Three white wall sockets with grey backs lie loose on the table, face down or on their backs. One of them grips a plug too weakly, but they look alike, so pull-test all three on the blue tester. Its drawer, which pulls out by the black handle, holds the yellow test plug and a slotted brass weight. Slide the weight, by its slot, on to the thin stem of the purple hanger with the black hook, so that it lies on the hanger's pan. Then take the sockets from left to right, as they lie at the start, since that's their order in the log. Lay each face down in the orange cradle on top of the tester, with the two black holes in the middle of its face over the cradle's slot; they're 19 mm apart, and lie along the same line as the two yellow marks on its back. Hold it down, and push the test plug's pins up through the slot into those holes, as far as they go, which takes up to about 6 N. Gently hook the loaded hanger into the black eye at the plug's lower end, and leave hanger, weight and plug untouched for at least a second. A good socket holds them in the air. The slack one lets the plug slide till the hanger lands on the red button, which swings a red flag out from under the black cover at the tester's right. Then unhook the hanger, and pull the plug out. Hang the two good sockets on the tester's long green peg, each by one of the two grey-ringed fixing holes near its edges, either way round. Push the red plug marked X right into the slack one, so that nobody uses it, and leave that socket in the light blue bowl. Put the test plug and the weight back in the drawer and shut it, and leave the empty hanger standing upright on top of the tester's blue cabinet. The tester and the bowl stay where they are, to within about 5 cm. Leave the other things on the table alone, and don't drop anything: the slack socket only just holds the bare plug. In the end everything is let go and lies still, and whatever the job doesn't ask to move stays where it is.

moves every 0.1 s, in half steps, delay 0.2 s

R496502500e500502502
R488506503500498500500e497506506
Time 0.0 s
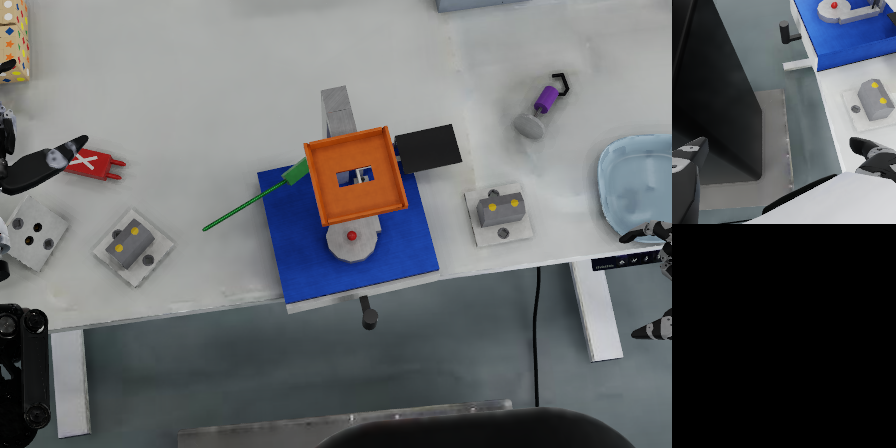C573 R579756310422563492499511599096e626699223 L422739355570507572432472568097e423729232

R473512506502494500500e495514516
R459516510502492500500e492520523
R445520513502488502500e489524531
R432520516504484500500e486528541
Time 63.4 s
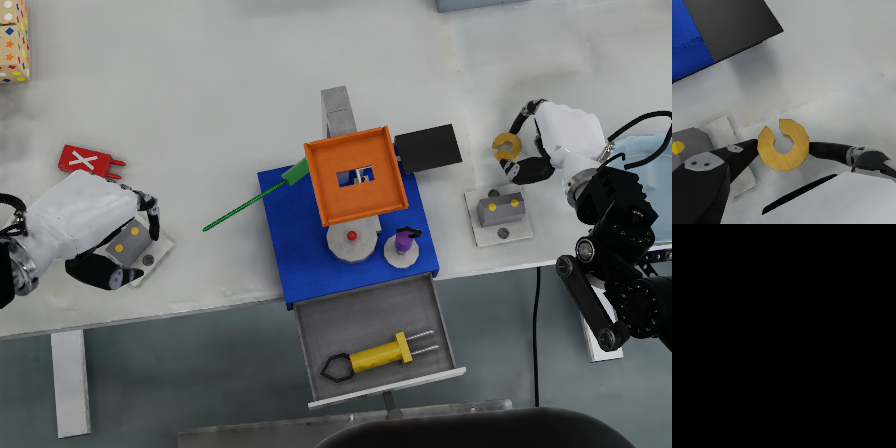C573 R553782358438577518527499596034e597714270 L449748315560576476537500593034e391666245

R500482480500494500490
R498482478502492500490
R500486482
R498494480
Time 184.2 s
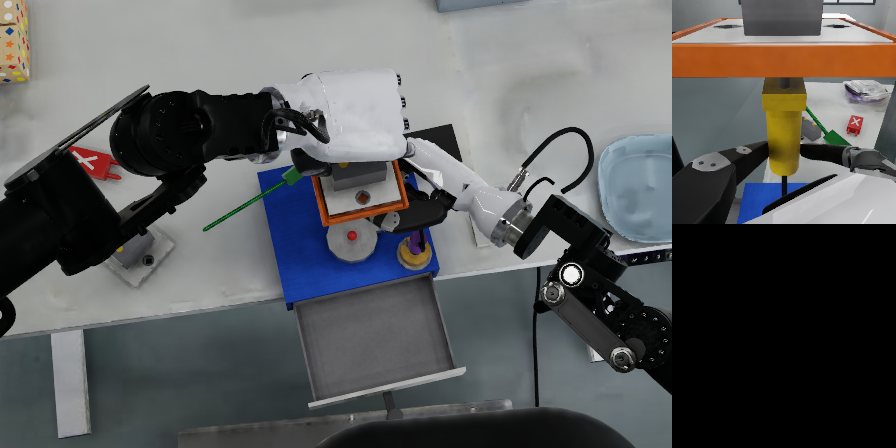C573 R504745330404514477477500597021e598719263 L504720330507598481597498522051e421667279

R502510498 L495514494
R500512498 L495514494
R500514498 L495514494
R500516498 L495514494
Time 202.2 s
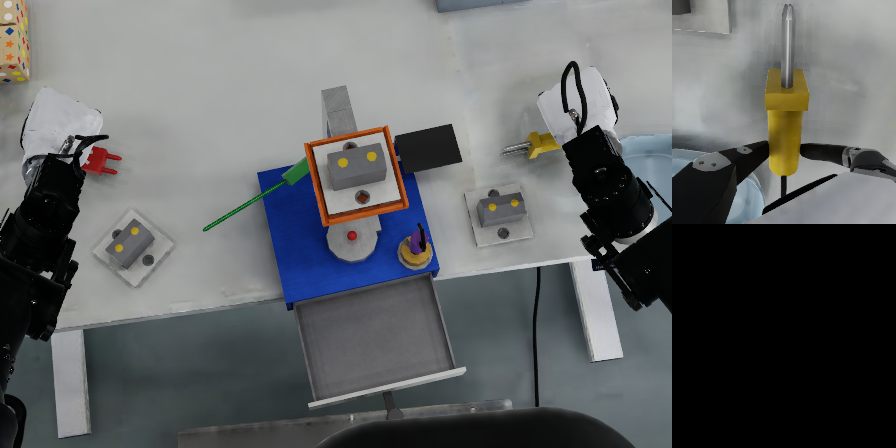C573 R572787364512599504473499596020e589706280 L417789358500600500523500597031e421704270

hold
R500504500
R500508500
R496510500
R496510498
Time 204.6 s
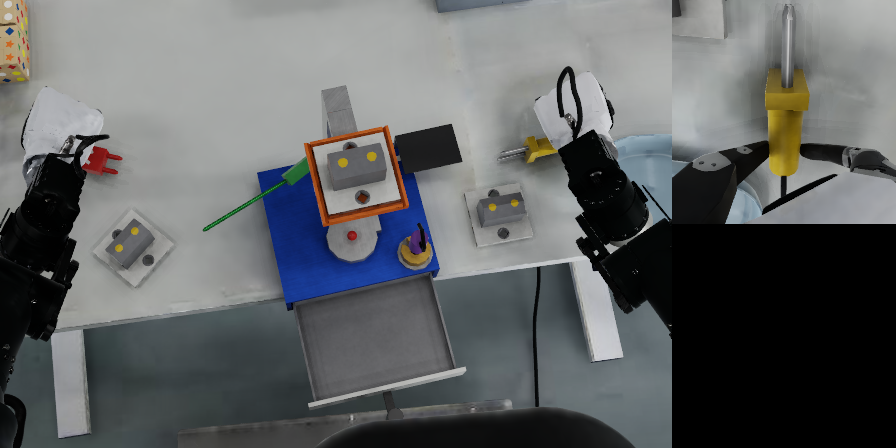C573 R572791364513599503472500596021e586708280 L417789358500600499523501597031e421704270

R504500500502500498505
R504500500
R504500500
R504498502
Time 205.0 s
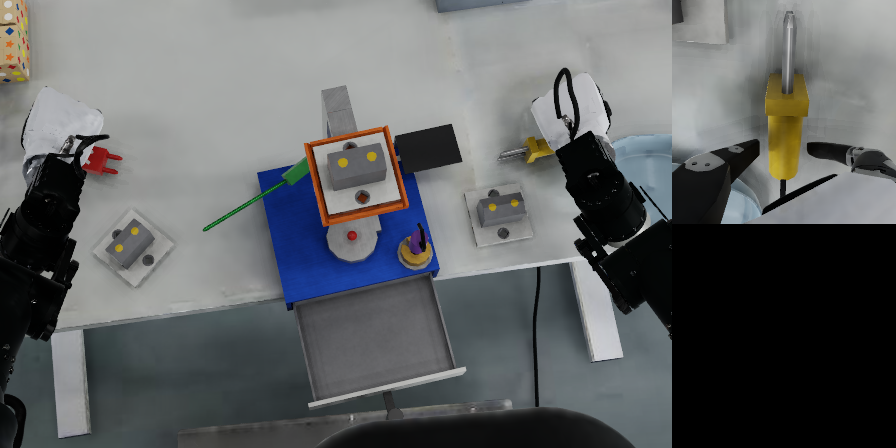C573 R571791364513599504472500596033e586708280 L417789358500600499523501597031e421704270

R500488500
R496476500
R496474500
R496472504
R494470501
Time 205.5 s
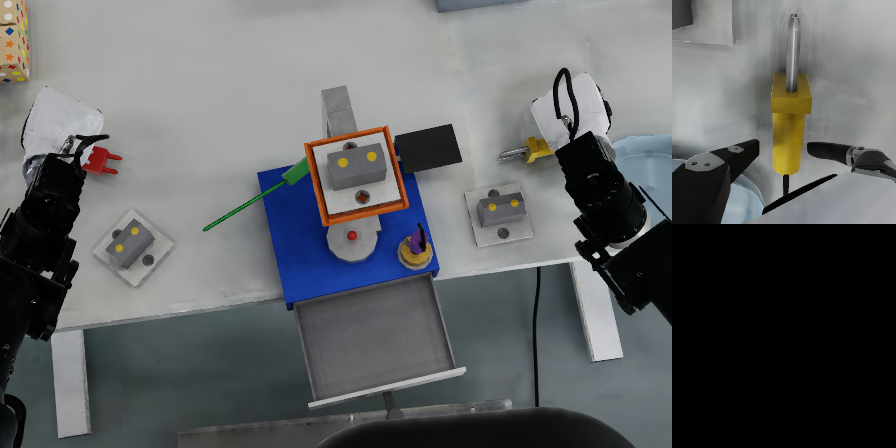C573 R571789363513599504472500596034e588707280 L417789358500600499523501597031e421704270

R494472501
R500484502
R502494504
R500498502
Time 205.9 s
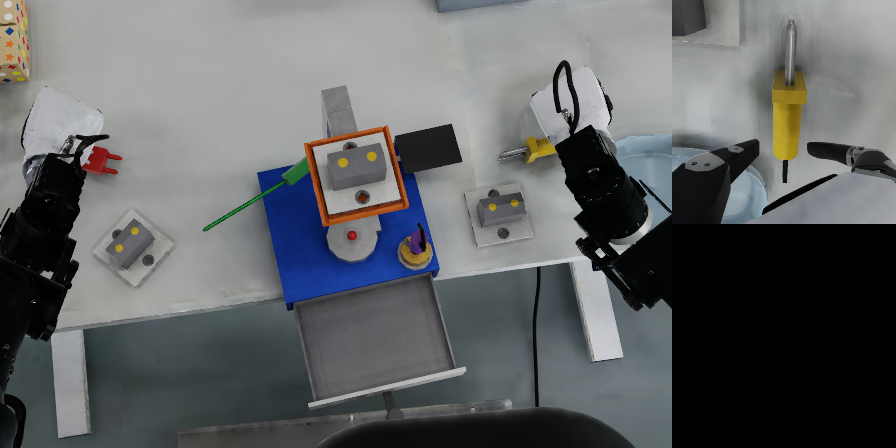C573 R570784363513599504472500596034e591704280 L417789358500600499523501597031e421704270

R498498502
R496498502
R496498502
R496498502
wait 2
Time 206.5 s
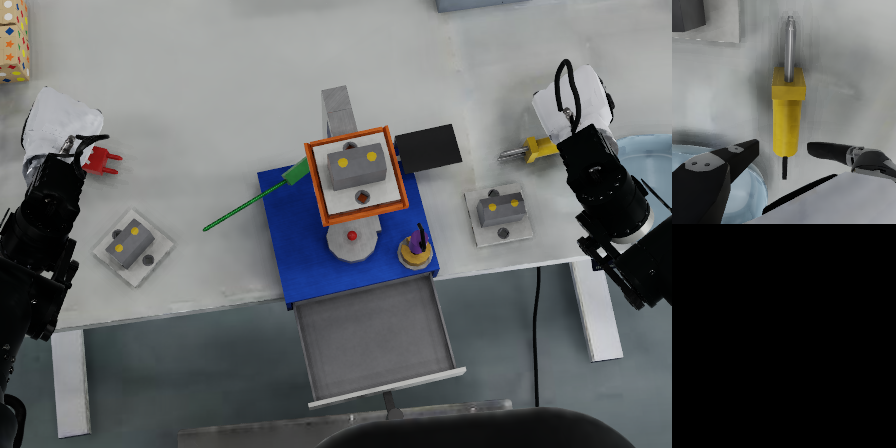C573 R570784363513599504472500596034e592704280 L417789358500600499523501597031e421704270

R496496500500500502500e502498500
R486492499499500508500e506494501
R476484498499502516500e512490501
R464474495496500524500e518484502
R452464494495500532500e522478500
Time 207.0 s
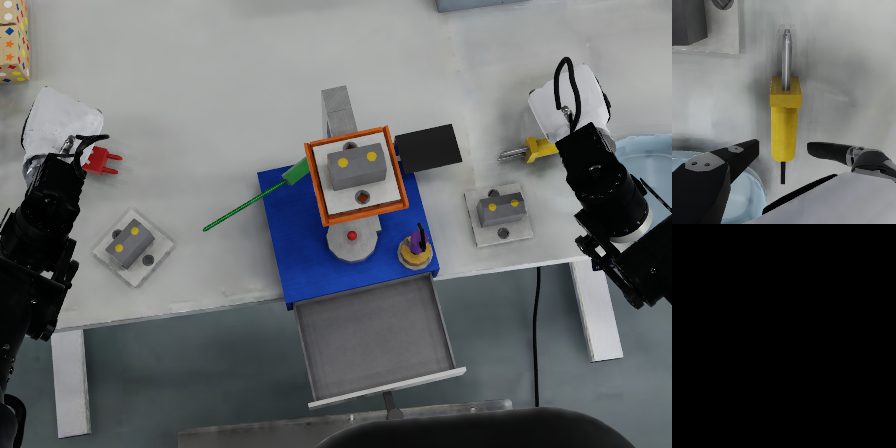C573 R568783363509600503472499596034e592703280 L417789358500600499523501597031e421704270

R443454491497500536500e526474500
R437444486495498540500e530470499
R431432480492498543500e532466497
R432420476492500545500e535464495
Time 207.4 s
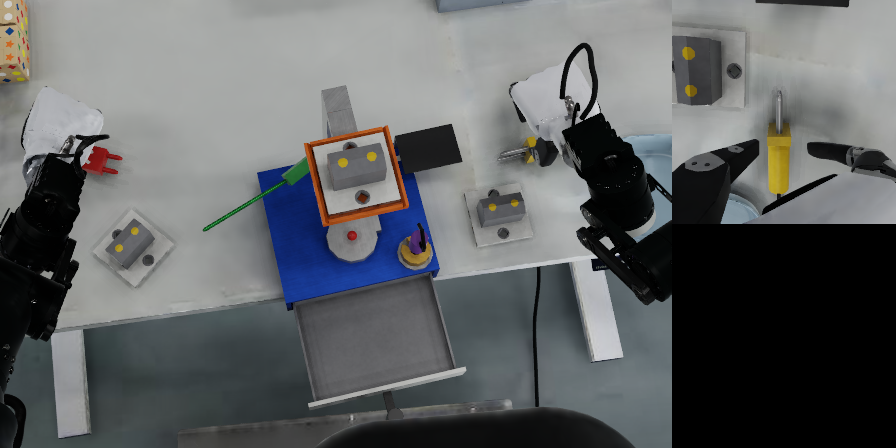C573 R554774360480598498473496596034e597698280 L417789358500600499523501597031e421704270

R430414470492498547500e535462493
R433408464492498547500e535462491
R437402460490498547500e535462489
R444402455488498545500e533462487
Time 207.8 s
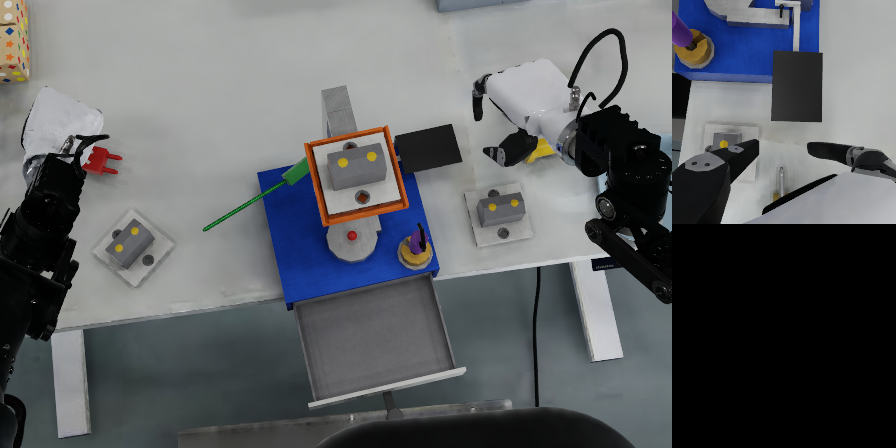C573 R538757353447584491475494597034e604691279 L417789358500600499523501597031e421704270

R454402454488500543500e531462485
R460406454487500539500e529466484
R468412457487498535500e525468484
R471420461489498531500e521472486
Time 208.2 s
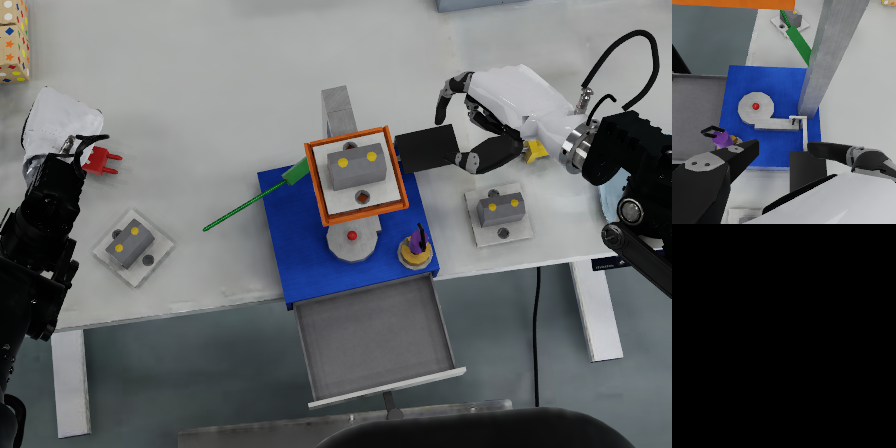C573 R526738343423561483476496597034e610685277 L417789358500600499523501597031e421704270

R481432466490500525500e519476486
R486446471492500521500e515480487
R492460479495502516500e511486489
R497478488497502508500e506492495
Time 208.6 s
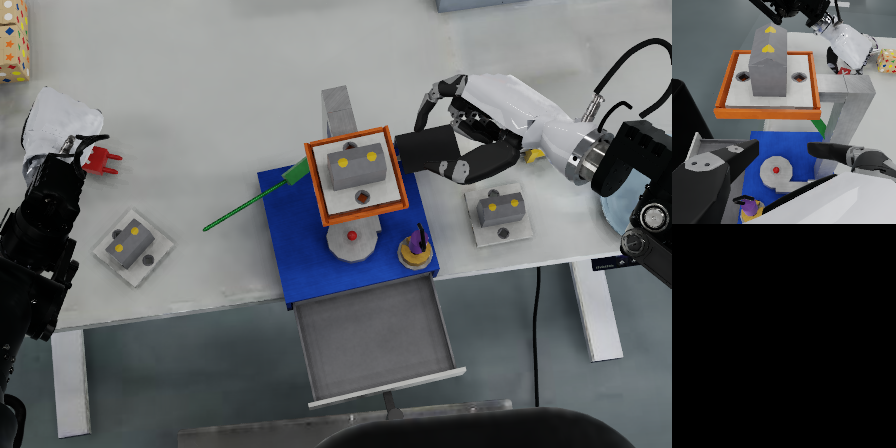C573 R521725337413544478476499597034e613680274 L417789358500600499523501597031e421704270

R500492496e502496498
hold
hold
hold
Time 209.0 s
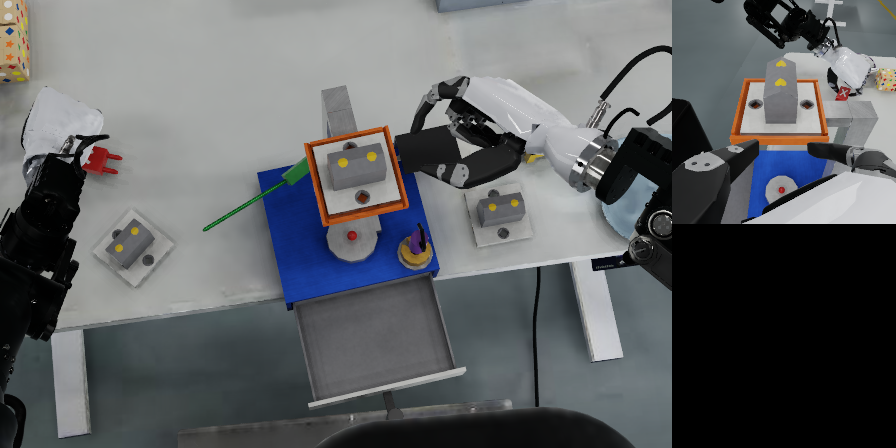C573 R520720334410539478477500597034e614678273 L417789358500600499523501597031e421704270

hold
R496500498498500502508
R492500497498500504508
R490500495500500504506
R490500495
R489502493498500504500
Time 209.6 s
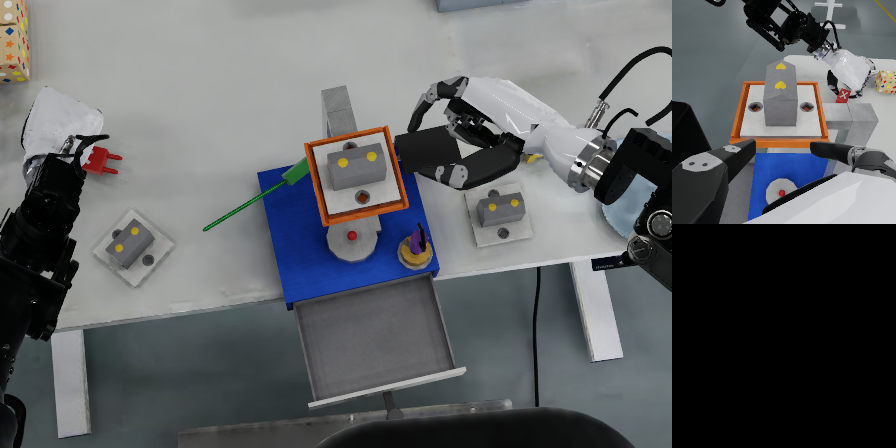C573 R520720334410538479477500597039e614679273 L417789358500600499523501597031e421704270

R490502495
R490502495498500504500
R490502495500500504500
R491502493500500504500
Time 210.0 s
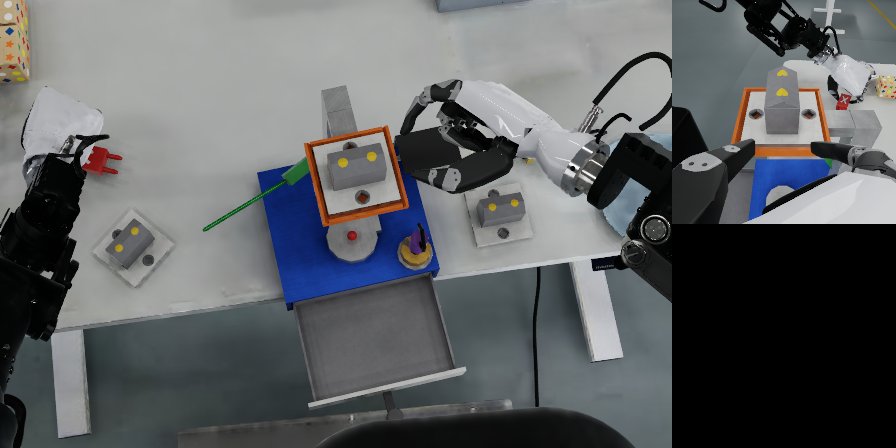C573 R518720334409535478477500597039e614679274 L417789358500600499523501597031e421704270

R491502493498500504500
R490502495498500504500
R488502495498500504500
R492502495
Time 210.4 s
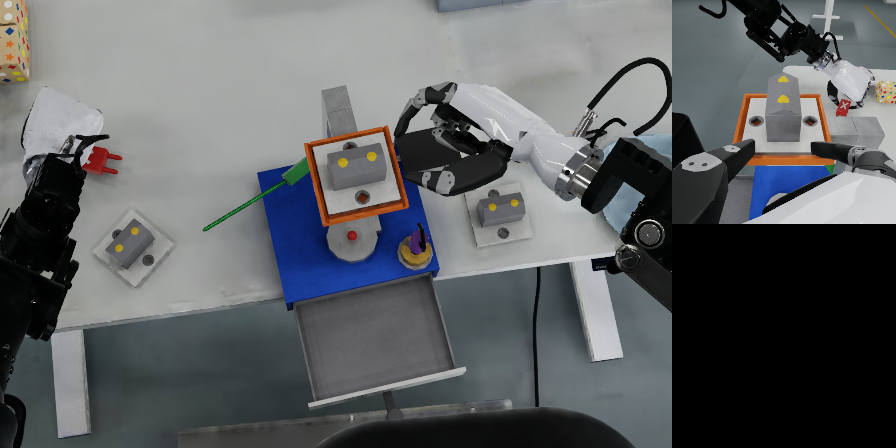C573 R516720333408533479477500597039e613681274 L417789358500600499523501597031e421704270

R496502496
hold
hold
hold
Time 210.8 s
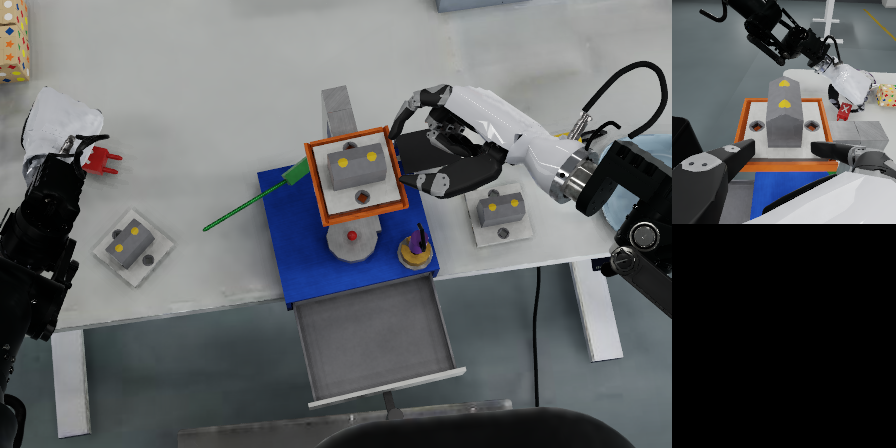C573 R515720332408531478477500597039e613681275 L417789358500600499523501597031e421704270

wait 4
R488500499
R476498496
R476496494
R474494496
R472494498
R474494496
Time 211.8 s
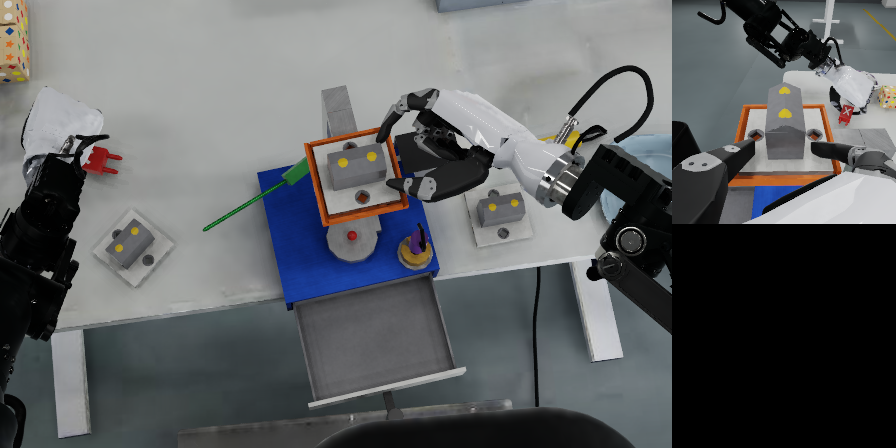C573 R511720332407531479478501598039e611682276 L417789358500600499523501597031e421704270

R486496497
R496496500
R500496500502498500468
R500498500502498500468
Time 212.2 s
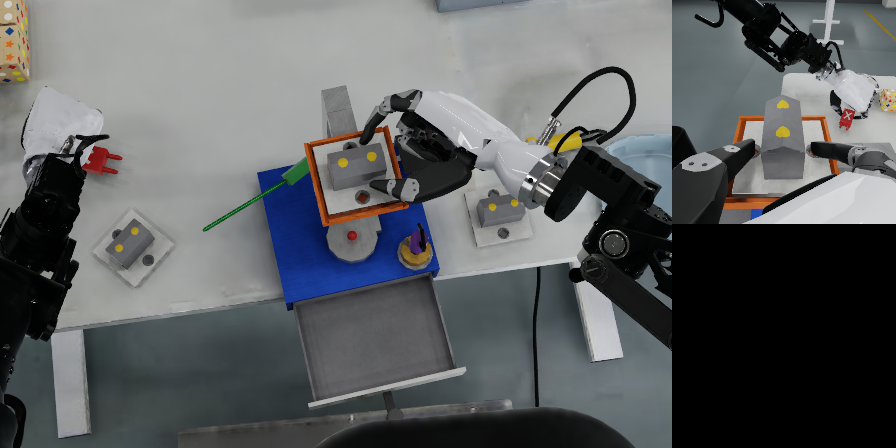C573 R508720331408531478477501597039e610683277 L417789358500600499523501597031e421704270

R500498502502500500486
R500498502500500500488
R502498502500500500488
R502498502500500500488
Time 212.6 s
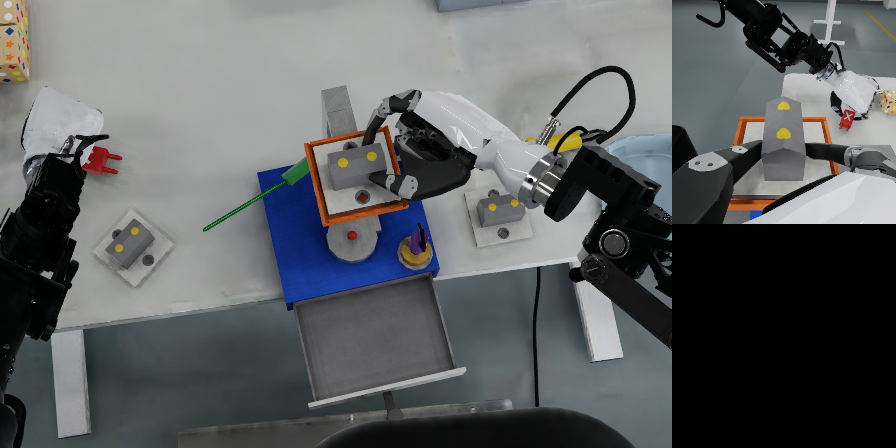C573 R508720331408531478477500597027e610683277 L417789358500600499523501597031e421704270

R502488500502500500490
R502476498504498500490
R502468496504498500490
R501468494504496500490
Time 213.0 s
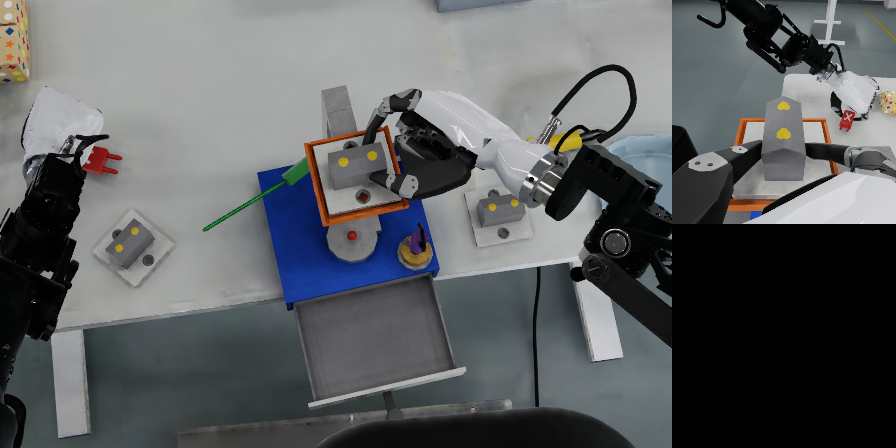C573 R508718331408531478477500597027e610682277 L417789358500600499523501597031e421704270

R503470494504496498490
R502480496
R503486488510494499490
R506488476516490499490
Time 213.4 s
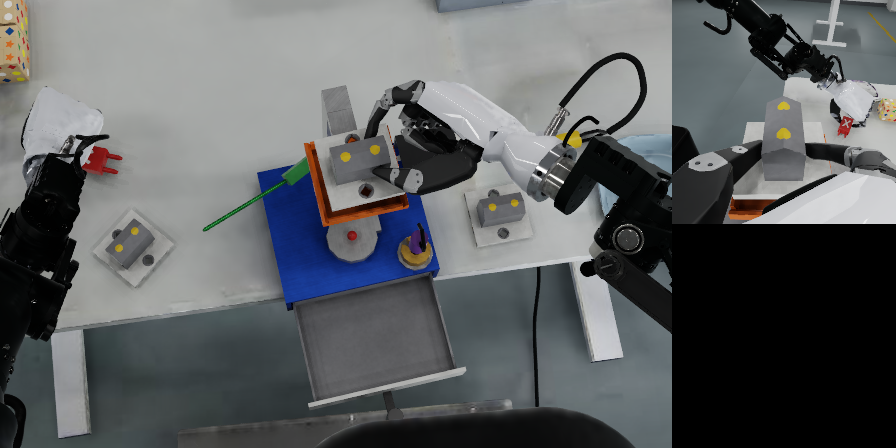C573 R509712330408533477475497597027e612679276 L417789358500600499523501597031e421704270

R508488473516488497490
R510494481512490497490
R508494479512490499490
R508494475516490499490
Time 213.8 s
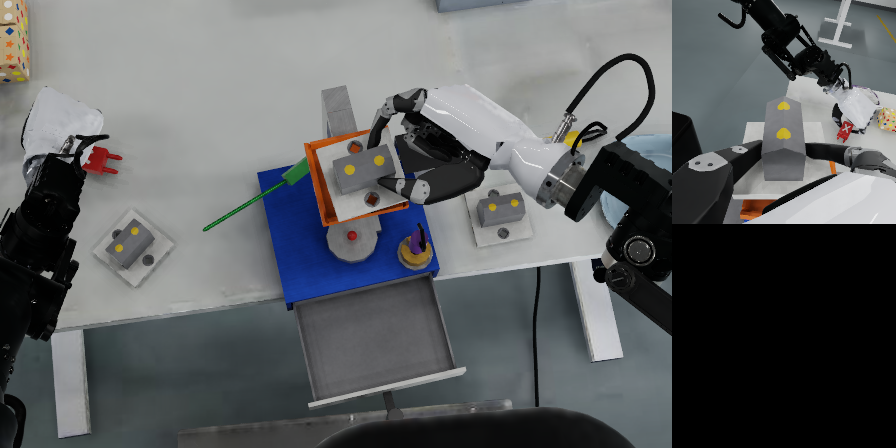C573 R510710326411537474467486594027e614677274 L417789358500600499523501597031e421704270

R509496471516488497490
R508498475512490497490
R506502474512492497490
R506506472514492497490
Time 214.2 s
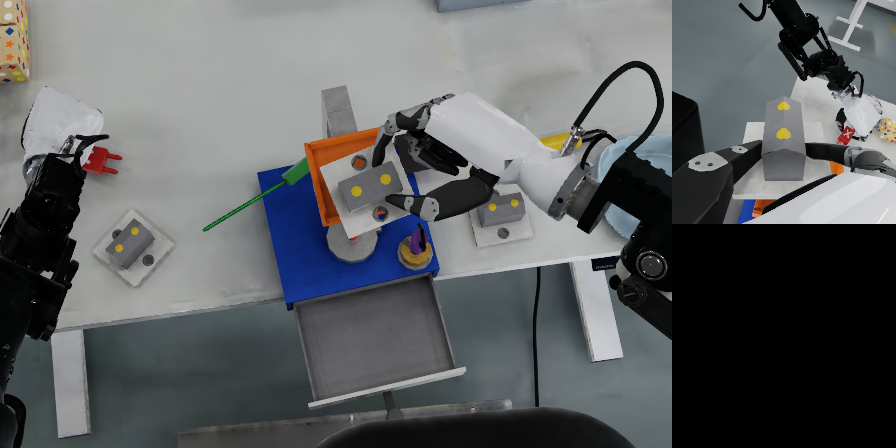C573 R511708321413541472460476588027e616676272 L417789358500600499523501597031e421704270

R507508470514490499490
R507508470514490499490
R506506478508494499490
R504508478506494499490
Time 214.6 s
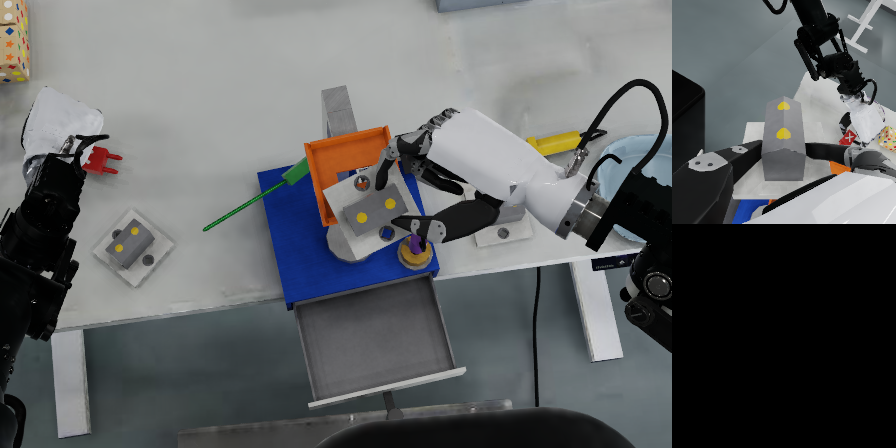C573 R512709315416545471454467582027e618676270 L417789358500600499523501597031e421704270

R504512474510492499490
R504516472512492499490
R504516472512492497490
R505514470510492497490
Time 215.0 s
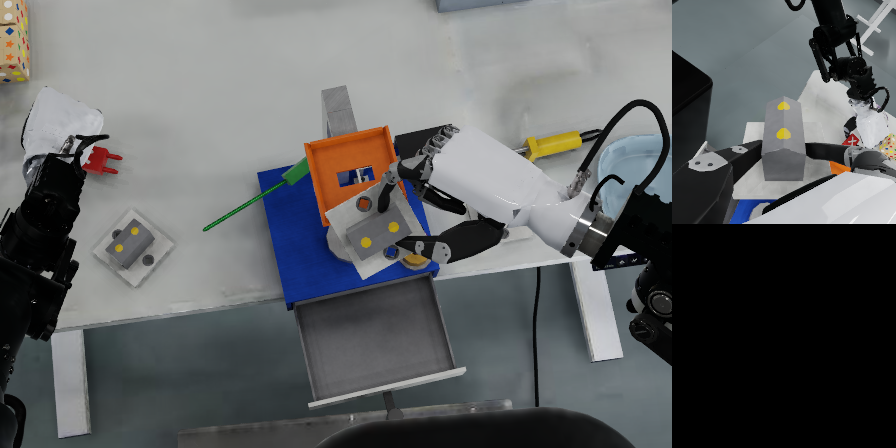C573 R512710312418548470450462578027e619676268 L417789358500600499523501597031e421704270

R504508482506496501490
R503512484506496501490
R502520480508494499490
R502522476508494497490
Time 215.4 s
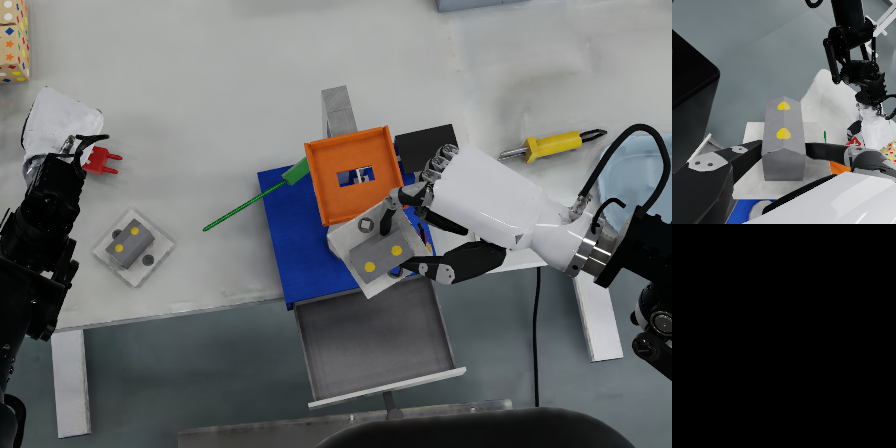C573 R513713307420552471446456572027e620677267 L417789358500600499523501597031e421704270

R502520474508494499490
R502520476510492499490
R502520478508494499490
R502522482508494499490
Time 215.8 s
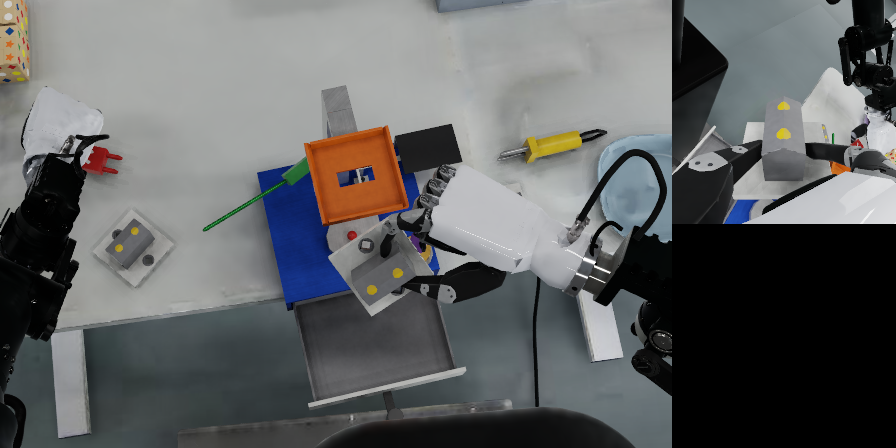C573 R513716303422555471442452566027e620678266 L417789358500600499523501597031e421704270

R500526480508494499490
R500528482510494497490
R500526482510494497490
R499526484508494499490e503526492
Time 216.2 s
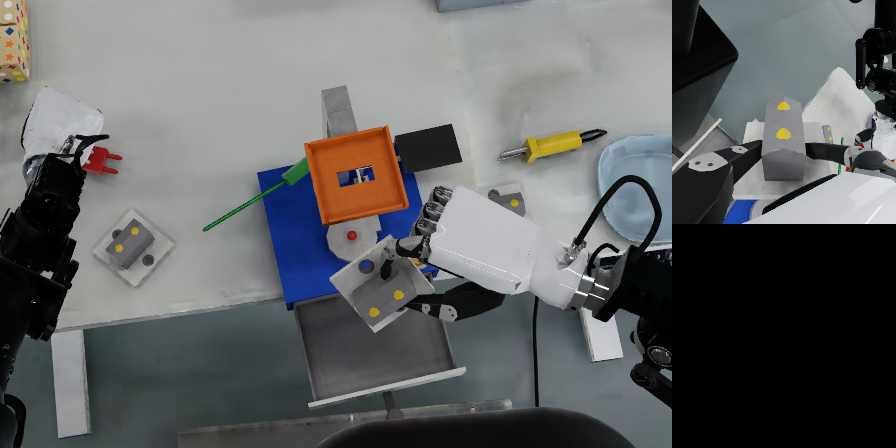C573 R514720299424558472438448559027e620680266 L417789358500600499523501597031e421704270

R500526482508494499490e503530488
R502534480506494499490
R501530484508494499490
R499530486510494497490
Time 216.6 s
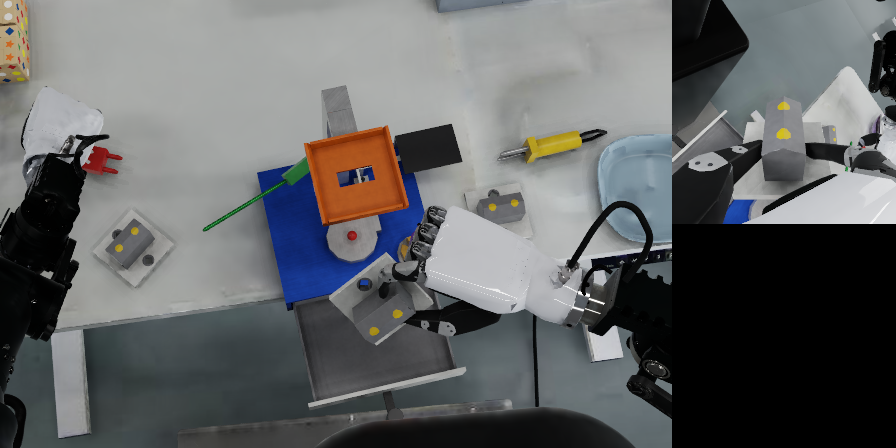C573 R514726296426562473435444551027e620684265 L417789358500600499523501597031e421704270

R499530486510494497490
R499528488510494499490e499532488
R499522490508494499490e501534484
R501530488504496498490
